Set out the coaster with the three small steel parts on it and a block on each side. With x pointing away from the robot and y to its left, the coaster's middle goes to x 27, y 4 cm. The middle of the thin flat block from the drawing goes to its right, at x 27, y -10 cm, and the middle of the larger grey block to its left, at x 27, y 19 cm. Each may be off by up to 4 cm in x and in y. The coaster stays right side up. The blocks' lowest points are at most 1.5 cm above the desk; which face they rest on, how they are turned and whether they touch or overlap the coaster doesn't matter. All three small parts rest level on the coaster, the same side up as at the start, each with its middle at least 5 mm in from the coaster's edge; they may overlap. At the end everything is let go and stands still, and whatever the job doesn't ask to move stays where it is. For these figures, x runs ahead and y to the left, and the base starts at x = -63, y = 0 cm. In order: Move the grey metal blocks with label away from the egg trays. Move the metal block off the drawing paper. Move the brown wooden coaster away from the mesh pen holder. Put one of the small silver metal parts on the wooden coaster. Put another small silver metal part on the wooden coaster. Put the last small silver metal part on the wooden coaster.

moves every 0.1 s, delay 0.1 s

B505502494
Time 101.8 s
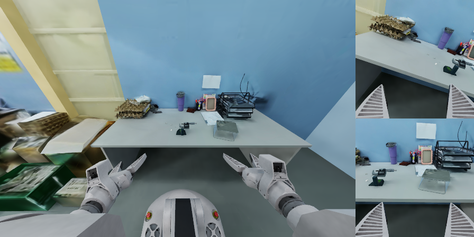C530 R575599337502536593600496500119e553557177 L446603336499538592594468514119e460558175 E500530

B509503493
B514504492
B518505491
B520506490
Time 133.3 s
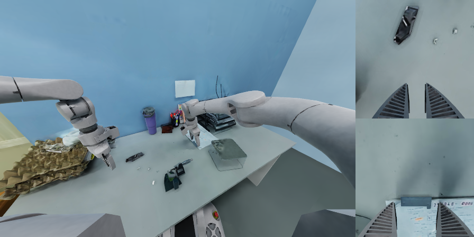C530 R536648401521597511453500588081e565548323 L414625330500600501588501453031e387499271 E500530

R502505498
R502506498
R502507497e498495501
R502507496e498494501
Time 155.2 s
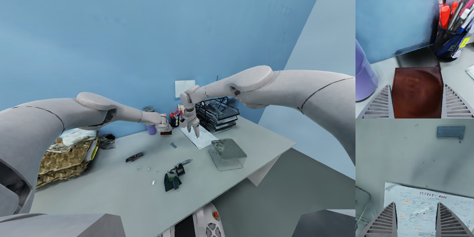C530 R532630405519597516433501574079e567530325 L474644434495572569600499507096e435528322 E500530

L490498469
L490497467
L491497466e469499488
L494497479e479501492
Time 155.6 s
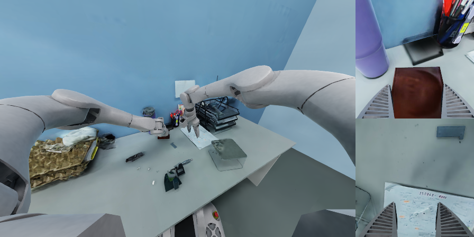C530 R532630405519597516433501574079e567530325 L470644422495572569600499507096e426525319 E500530

L493502476
L492501469
L491499465
L494497478
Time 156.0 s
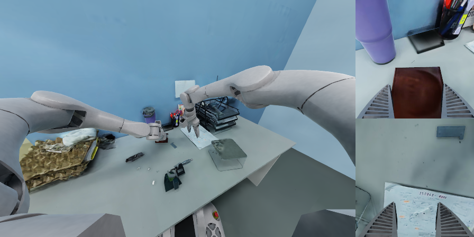C530 R532630405519597516433501574079e567530325 L468644410495572569600499507096e417525315 E500530

L494497478
L493497472
L491499466
L495498479
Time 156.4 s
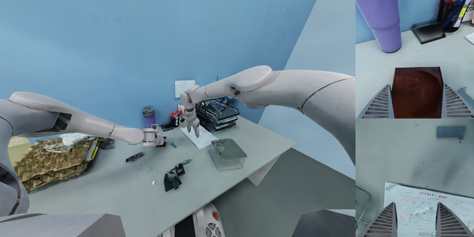C530 R532630405519597516433501574079e567530325 L464644397495572569600500507096e410525311 E500530

L496500482
L495502480e496497497
L495504480e498497498
L500498489
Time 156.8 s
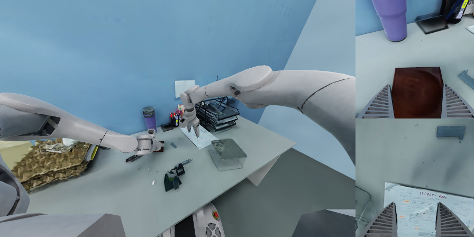C530 R532630405519597516433501574079e567530325 L462646389495572569600500508096e407525309 E500530

L500499493
L499504494
L500506495
L500508495e507499505
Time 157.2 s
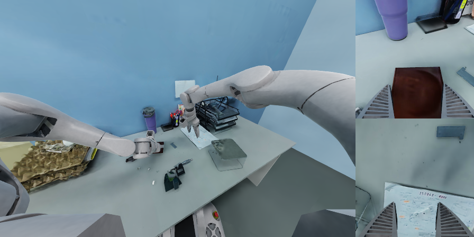C530 R532630405519597516433501574079e567530325 L461646386495572570600499508096e407525308 E500530

L501507495e509497506
L503501501
L502502500
L501502499
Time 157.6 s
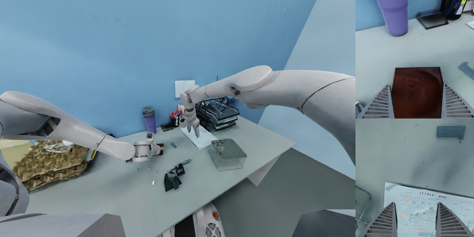C530 R532630405519597516433501574079e567530325 L461649385495572569600499508096e409525310 E500530

L501504499
L502505499e510497506
L502504499499501501524e509496506
L503500500499501501524
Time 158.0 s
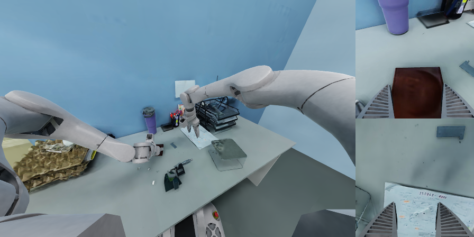C530 R532630405519597516433501574079e567530325 L461650384495572569600499508104e410525311 E500530

L502500500500501500516
hold
hold
hold
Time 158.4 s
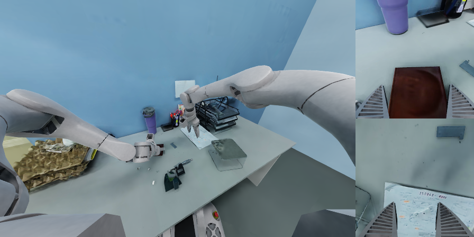C530 R532630405519597516433501574079e567530325 L461650384495572569600500508118e411524311 E500530

hold
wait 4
L500494499
L500487499
L500479490496500500493
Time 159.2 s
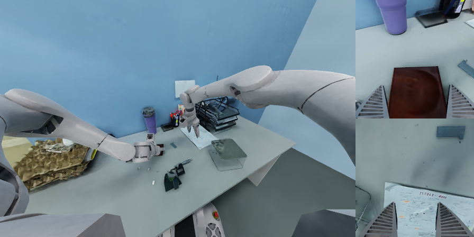C530 R532630405519597516433501574079e567530325 L462648384496572569600499507118e410522310 E500530

L500476481492500501493
L502481475490501501486e496464491
L504490470489502500486e499467492
L506492474490503500490
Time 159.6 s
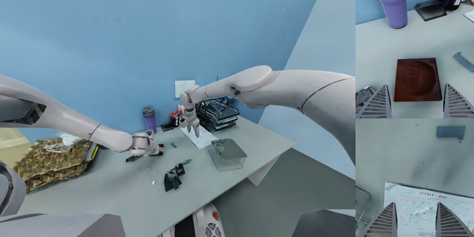C530 R532630405519597516433501574079e567530325 L462644374496581559600501506102e407513307 E500530

L505493473490503500486
L504496468488502500486
L504497470489502500490e505477496
L505496471489502500486e509476498
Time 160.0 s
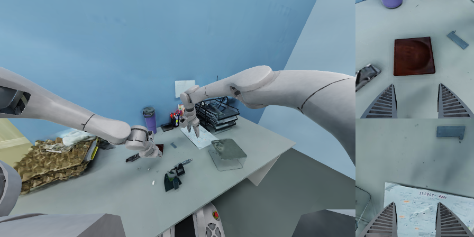C530 R532630405519597516433501574079e567530325 L464643360498590544600501503082e407505304 E500530

L505495469488503501486
L505496471489503501490
L504497471489502501486
L503498468488502500486
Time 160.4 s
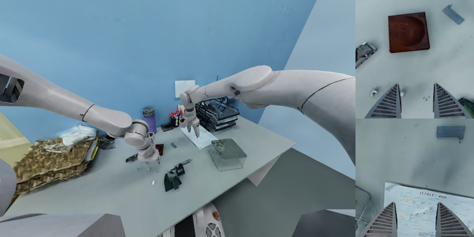C530 R532630405519597516433501574079e567530325 L466642347499596528600502499061e409498303 E500530

L503498470489502500489e512483501
L503497475490502500486e515484502
L502497482492502501486
L501498485494501501491
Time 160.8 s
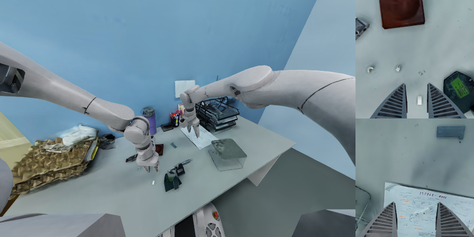C530 R532630405519597516433501574079e567530325 L467642333499599511600501496035e413493304 E500530

L501499486495501501500
L501499488496501500500
L500499492497501500500
L501499493497500500494e507495502
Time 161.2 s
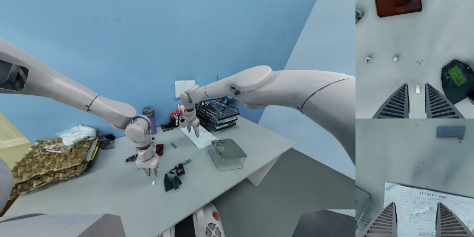C530 R532630405519597516433501574079e567530325 L468642329499600506600501494032e414492304 E500530

L501499494497500500494e508494502
L500499496
L500499495498500501500
L500499494
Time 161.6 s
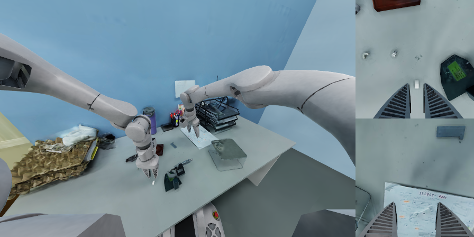C530 R532630405519597516433501574079e567530325 L468642326499600502600501494026e416491305 E500530

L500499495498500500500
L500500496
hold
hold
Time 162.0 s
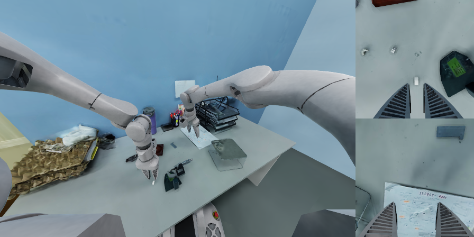C530 R532630405519597516433501574079e567530325 L468642325499600500600501493026e416491305 E500530

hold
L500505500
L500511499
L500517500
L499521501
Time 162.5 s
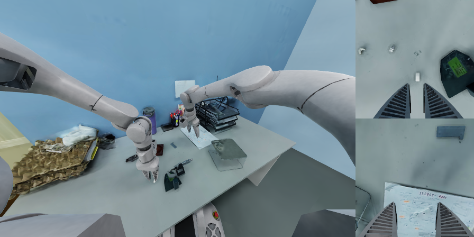C530 R532630405519597516433501574079e567530325 L469645325500600500600500494026e417493307 E500530

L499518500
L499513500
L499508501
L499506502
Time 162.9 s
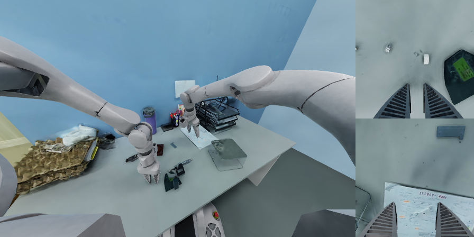C530 R532630405519597516433501574079e567530325 L469650324500600499600500494026e418497309 E500530

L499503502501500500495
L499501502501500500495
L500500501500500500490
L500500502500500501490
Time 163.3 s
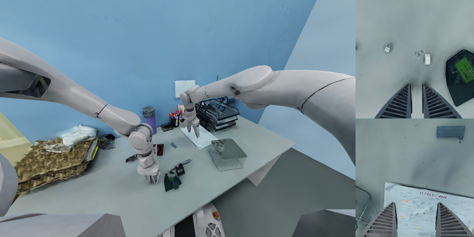C530 R532630405519597516433501574079e567530325 L468652324499600500600500494017e418498309 E500530

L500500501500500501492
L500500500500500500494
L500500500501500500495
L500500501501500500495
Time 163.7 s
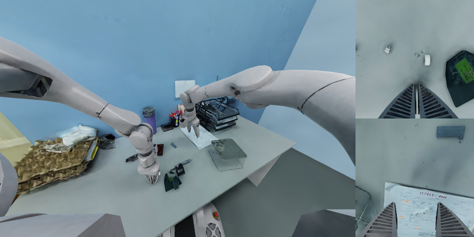C530 R532630405519597516433501574079e567530325 L469652324499600500600501494000e419498310 E500530

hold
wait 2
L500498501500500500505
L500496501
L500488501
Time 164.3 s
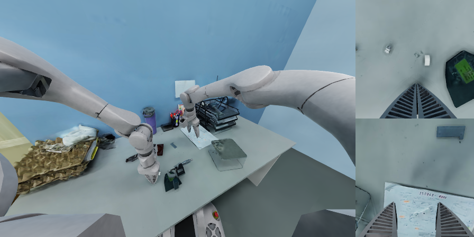C530 R532630405519597516433501574079e567530325 L468651325499600500600501494000e418497309 E500530

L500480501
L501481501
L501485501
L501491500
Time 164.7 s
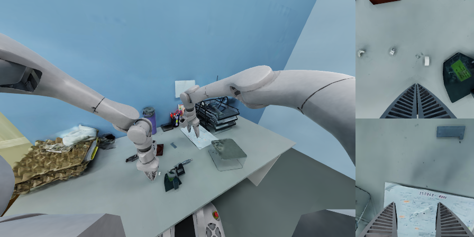C530 R532630405519597516433501574079e567530325 L468645326499600500600501494000e417493307 E500530

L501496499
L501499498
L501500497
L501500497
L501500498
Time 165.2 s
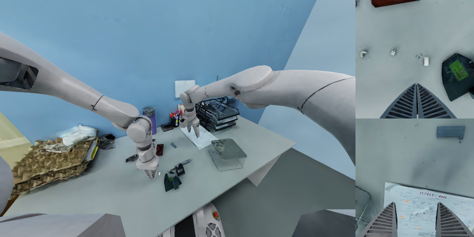C530 R532630405519597516433501574079e567530325 L468644326499600500600501494000e417492306 E500530

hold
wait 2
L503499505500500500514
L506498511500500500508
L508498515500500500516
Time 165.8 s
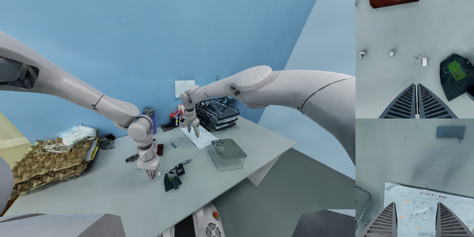C530 R532630405519597516433501574079e567530325 L469643327499600500600501494006e418492306 E500530

L508499515500501500512
L507500513500501500508
L506500510
L505500509
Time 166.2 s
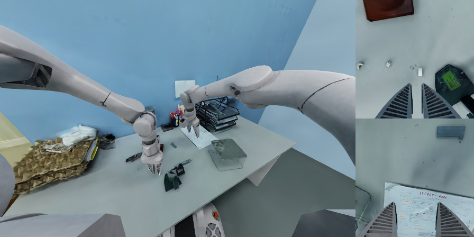C530 R532630405519597516433501574079e567530325 L473642334499600500600501493019e421492309 E500530

L503500506
L503500504500500500507
L503500504500500500507
L503500505
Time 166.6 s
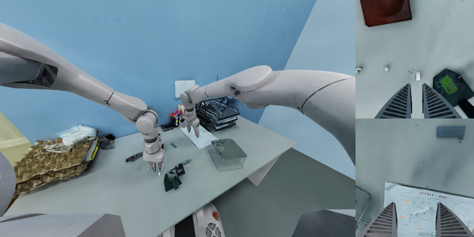C530 R532630405519597516433501574079e567530325 L474642336499600500600501493024e423492310 E500530

L503500505
L503500505e500505502
L502500504e499505502
L500502501
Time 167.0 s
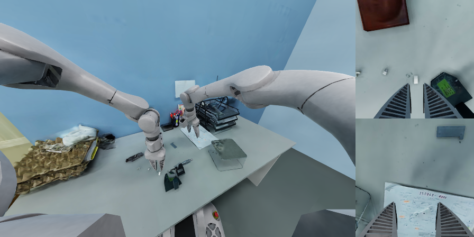C530 R532630405519597516433501574079e567530325 L475641337499600500600501493025e424493310 E500530

hold
hold
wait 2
L499506502
L499511502
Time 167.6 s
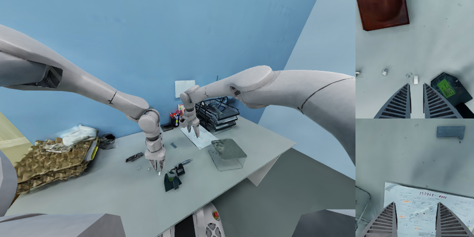C530 R532630405519597516433501574079e567530325 L475642338499600500600501493025e424494311 E500530

L500517501500501500500
L499521501
L499518500
L500514500
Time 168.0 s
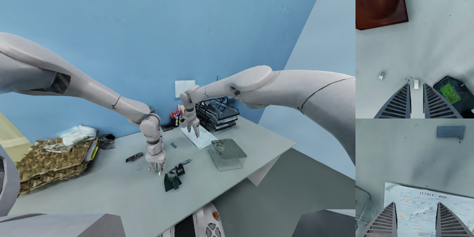C530 R532630405519597516433501574079e567530325 L475648338499600500600501492025e425498313 E500530

L500509501e497511503
L499507501e496509502
L499504500500500500495
L499502500500500500495
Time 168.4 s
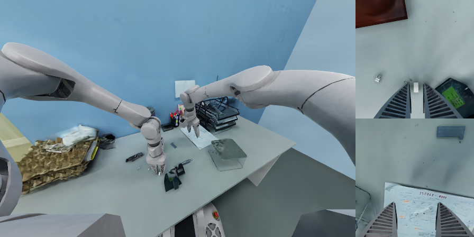C530 R532630405519597516433501574079e567530325 L475652338499600500600501492023e425501314 E500530

L499501501500500500490
L499500501500500500490
L499500500500500500492
L500500500500500500494
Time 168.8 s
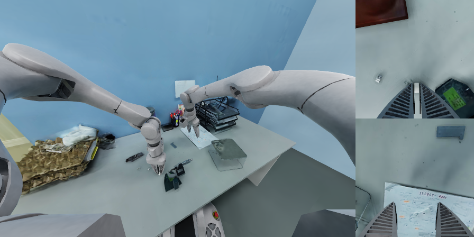C530 R532630405519597516433501574079e567530325 L475652338499600500600501492008e425501314 E500530

L500500500500500500495
L500500500500500500495
L500500500500500500495
L500500500500500500505
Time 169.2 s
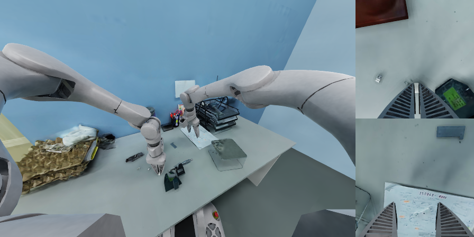C530 R532630405519597516433501574079e567530325 L475652338499600500600501492007e425501314 E500530

L500498500
L500496500
L500488501
L499480502
L500480503
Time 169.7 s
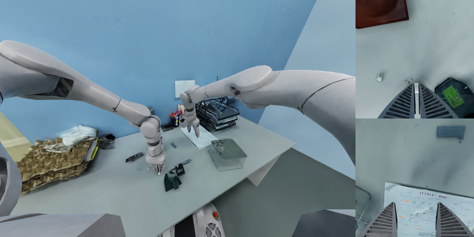C530 R532630405519597516433501574079e567530325 L475649338499600500600501492007e424500313 E500530

L500484503
L500491501
L500496500
hold
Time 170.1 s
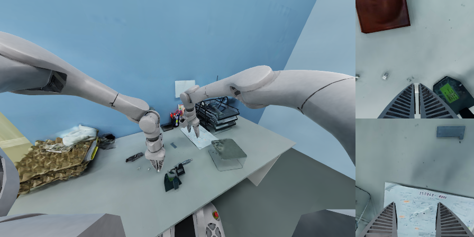C530 R532630405519597516433501574079e567530325 L474644339499600500600501492007e423496312 E500530

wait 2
L498499508500502500500
L496499516500504500500
L493499527500505500500
L491499532500506500500
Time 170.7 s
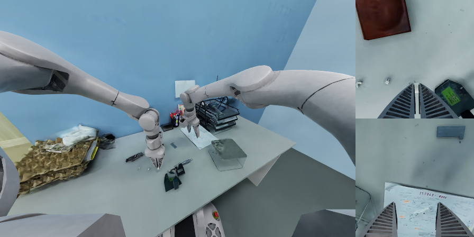C530 R532630405519597516433501574079e567530325 L473643344499600500599501489007e424497312 E500530

L490500533500507501500
L490501532500507501500
L490501533500507500500e507515508
L490500533500507500500e508517509
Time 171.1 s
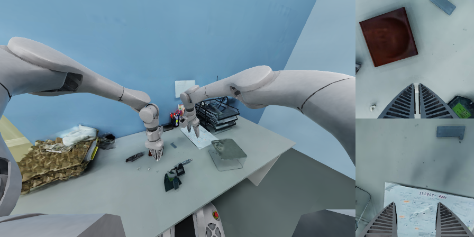C530 R532630405519597516433501574079e567530325 L469642360499600501597501477007e429500315 E500530

L491503519499504500500
L493504517499503500500
L493504522500504501500
L493505521500504501500
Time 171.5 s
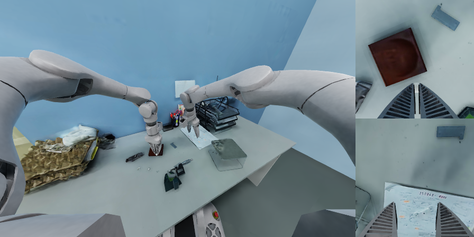C530 R532630405519597516433501574079e567530325 L466642368499600501596501472007e432504318 E500530

L495505515499504500500
L496504510
L497506507
L498508506500501500500
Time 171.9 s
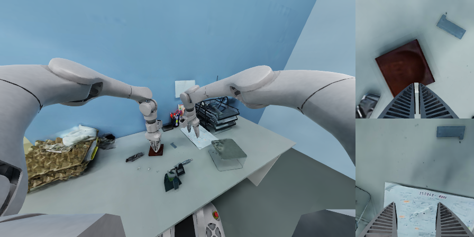C530 R532630405519597516433501574079e567530325 L464643374499600500595501468007e437508320 E500530

L498508505
L499506503
L499505503500501501500
L499505503
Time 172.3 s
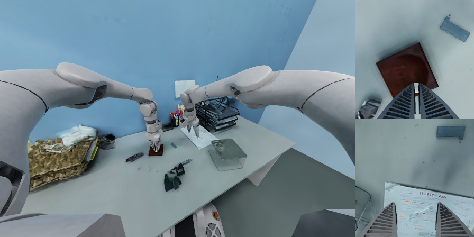C530 R532630405519597516433501574079e567530325 L463645376499600500594501467007e438510321 E500530

L499505502
L499505501
L500506500e507501501
L500504500500501500515e507499501
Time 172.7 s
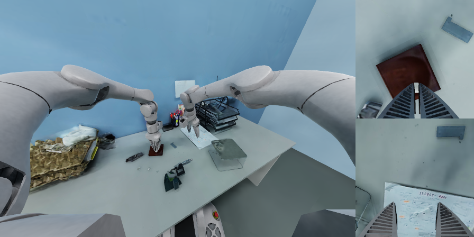C530 R532630405519597516433501574079e567530325 L463647376499600500594501467007e440511322 E500530

L502499504501501499515
L500500503501500500510
L499500502
hold
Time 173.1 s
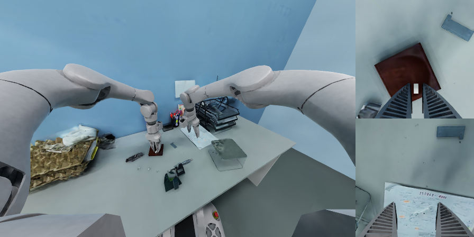C530 R532630405519597516433501574079e567530325 L463647376499600500594501466021e441511322 E500530

hold
hold
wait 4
L500495498
L500489497500501500500
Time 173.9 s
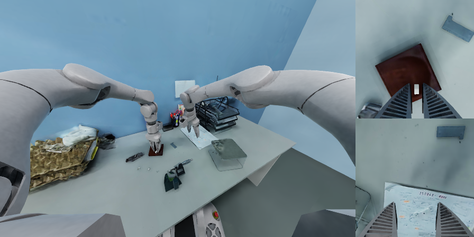C530 R532630405519597516433501574079e567530325 L463647376499600500594501466021e440509321 E500530

L496485485500504500500
L493484472499507500500
L494489483500504500500
L493495483501504500500
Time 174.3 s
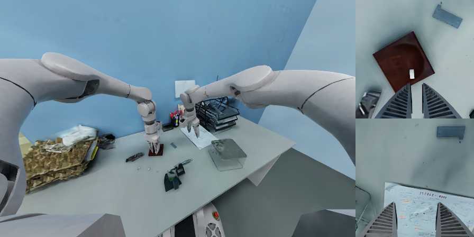C530 R532630405519597516433501574079e567530325 L462642369499600500592501460021e433503318 E500530

L493499472501507500500
L492499466500508500500
L495498480500505499500
L495498484500504499500
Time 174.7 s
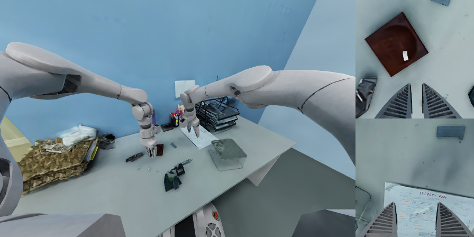C530 R532630405519597516433501574079e567530325 L460642358499600500588501453021e426500314 E500530

L495499482500505500500
L495500481500505500500
L495500485501504500500
L496500488
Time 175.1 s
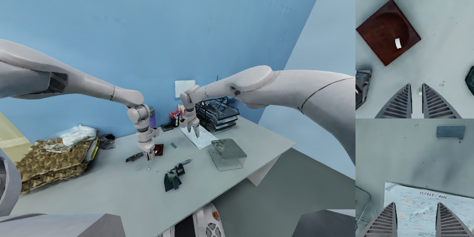C530 R532630405519597516433501574079e567530325 L458642351499600499585500447021e420498311 E500530

L497499492501502500500
L498499494500502500505
L498500495500502500505
L497500494
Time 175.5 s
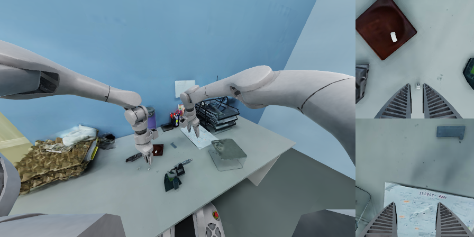C530 R532630405519597516433501574079e567530325 L457642347499600500583501444024e417498309 E500530

L498500494
L498500496500502500500
L498500496e493503497
L498500496
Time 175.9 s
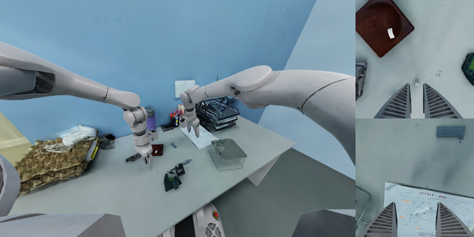C530 R532630405519597516433501574079e567530325 L457641345500600500582500443025e416498308 E500530

L497501496
L498501498
L498501499
L498501499
L498500499
hold
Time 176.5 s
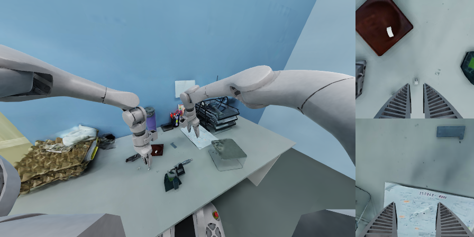C530 R532630405519597516433501574079e567530325 L457642344500600500582500443025e414498308 E500530

hold
hold
L500506500501498500500
L500511500501497501500
L502517498500496500500
